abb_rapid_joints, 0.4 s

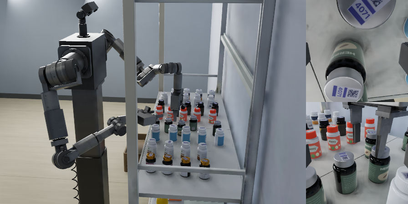R joints 106 -69 -128 -107 38 22 -11, 399 -31 156, 68 73 -11, 73 -68 0, 69. L joints -139 -107 150 -68 -36 106 -56, 507 56 105, -2 0 -100, -16 -99 0, 65. Camera 558 -1776 867, -10 93 -34, 99 10 0
T_ROB_R: MoveAbsJ [105.6,-69.0,-128.2,-106.9,38.4,21.7,-10.9], vmax, fine, tool0;
T_ROB_R: g_MoveTo 68.6;
T_ROB_L: MoveAbsJ [-139.2,-106.6,149.5,-67.7,-36.1,105.9,-55.9], vmax, fine, tool0;
T_ROB_L: g_MoveTo 65.4;

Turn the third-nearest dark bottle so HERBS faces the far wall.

T_ROB_R: g_MoveTo 67.3;
T_ROB_L: MoveAbsJ [-144.3,-111.0,148.1,-53.8,-36.1,100.1,-51.0], vmax, fine, tool0;
T_ROB_L: g_MoveTo 66.3;
